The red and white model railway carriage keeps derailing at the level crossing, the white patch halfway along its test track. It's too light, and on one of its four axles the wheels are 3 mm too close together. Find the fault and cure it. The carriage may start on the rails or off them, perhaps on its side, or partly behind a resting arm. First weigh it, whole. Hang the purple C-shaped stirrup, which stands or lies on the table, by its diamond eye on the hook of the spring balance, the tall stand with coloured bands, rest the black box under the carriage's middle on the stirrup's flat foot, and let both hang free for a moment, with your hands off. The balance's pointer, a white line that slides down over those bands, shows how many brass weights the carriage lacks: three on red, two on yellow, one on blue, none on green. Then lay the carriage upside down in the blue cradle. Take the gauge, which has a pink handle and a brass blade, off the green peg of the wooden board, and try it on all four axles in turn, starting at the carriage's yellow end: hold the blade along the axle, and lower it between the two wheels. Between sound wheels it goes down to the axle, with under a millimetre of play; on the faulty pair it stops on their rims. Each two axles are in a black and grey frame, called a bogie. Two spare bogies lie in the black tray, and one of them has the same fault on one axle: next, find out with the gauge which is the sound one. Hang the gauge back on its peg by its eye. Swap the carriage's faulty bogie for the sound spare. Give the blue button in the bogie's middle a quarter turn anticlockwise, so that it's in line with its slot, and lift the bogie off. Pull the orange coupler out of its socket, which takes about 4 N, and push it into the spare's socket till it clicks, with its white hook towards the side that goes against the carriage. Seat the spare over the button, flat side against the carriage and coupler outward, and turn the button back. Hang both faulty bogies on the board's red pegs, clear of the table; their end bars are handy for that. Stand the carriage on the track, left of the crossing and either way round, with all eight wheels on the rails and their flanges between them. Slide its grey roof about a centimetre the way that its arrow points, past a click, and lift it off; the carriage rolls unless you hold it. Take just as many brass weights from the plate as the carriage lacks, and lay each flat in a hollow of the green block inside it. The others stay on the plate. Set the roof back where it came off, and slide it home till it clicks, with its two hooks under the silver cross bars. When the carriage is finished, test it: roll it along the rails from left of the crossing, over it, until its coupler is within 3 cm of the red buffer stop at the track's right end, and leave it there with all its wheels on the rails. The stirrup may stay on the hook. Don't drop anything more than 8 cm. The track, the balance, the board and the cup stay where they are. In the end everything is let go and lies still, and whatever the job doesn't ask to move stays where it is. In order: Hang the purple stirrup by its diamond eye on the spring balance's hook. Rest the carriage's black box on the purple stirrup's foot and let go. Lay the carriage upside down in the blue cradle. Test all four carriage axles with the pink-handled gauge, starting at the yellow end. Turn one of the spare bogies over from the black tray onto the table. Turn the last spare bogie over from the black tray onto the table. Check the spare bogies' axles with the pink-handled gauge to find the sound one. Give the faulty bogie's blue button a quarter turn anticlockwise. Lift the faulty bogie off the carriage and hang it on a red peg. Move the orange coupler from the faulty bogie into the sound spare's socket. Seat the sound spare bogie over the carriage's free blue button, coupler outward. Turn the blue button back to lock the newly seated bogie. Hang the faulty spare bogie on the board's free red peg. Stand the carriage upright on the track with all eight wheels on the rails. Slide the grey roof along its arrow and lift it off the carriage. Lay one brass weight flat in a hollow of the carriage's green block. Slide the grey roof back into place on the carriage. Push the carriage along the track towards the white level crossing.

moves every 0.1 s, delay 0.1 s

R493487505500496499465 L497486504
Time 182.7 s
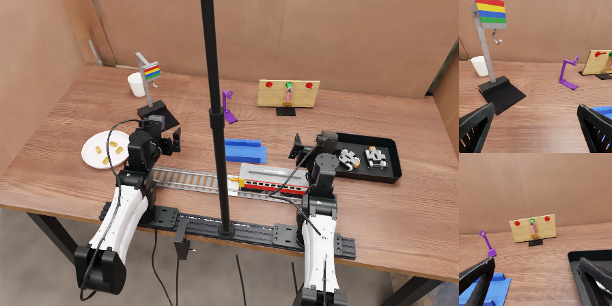C549 R563673423504502600599515496089 L448684441522514596597499478089

R486475510501493497465 L493472508501501500500
R479463522500489496482 L489452514
R472450531501486495500 L490434518503504500500
R472455536500486495500 L492436515502505501500
R473464536501487495500 L493442512502504501500
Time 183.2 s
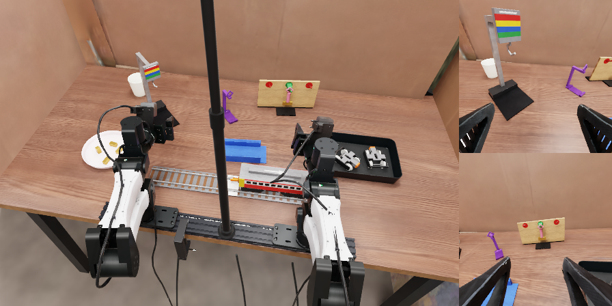C549 R557665433493507599599513506055 L440671447518518597598497482089

R474469534502489495500 L493450508502503501500
R473474535502489495500 L489451506502499501500
R473477536502490495500 L485450504502495501500
R473481538502490496500 L481448503503492501500
R480482525503492497500 L486460502504494501500
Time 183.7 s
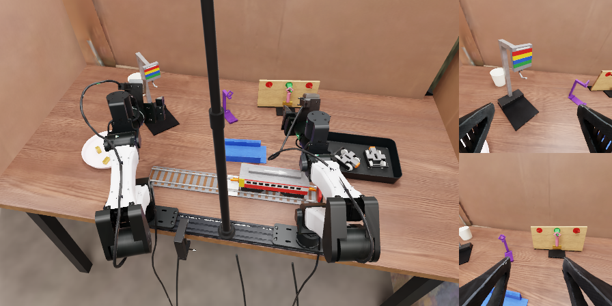C549 R547662447481511597598509518055 L435656449514521597599497486089

R479485525503492497500 L483463500504491501500
R475485529504492497500 L480464497503489501500
R470488536503491497500 L474456496504485501500
R470494536502491497500 L474454494505484502500
R470497535503491497500 L475458493504483502500
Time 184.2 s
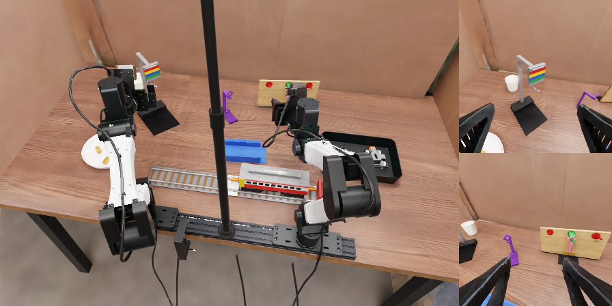C549 R539665459473515595596507526055 L429644448502519598600498499089

R469498535503491497500 L475461492504483502500
R467503533503491497500 L477466493504485501500
R466505532503491497500 L481471494504487501500
R466507530503491497500 L483475495503489501500
R467510529503491497500 L488481497503492501500
